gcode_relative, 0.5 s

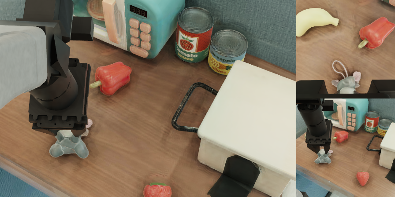R 235 120 31, 29 16 -94, 47 -88 0, 22. Camera 17 -151 606, 49 28 -83, 50 -87 0

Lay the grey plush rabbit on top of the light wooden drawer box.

G91 G1 X22.4 Y-36.9 Z96.8 A0.0 B-0.2 C-4.8 S11.8
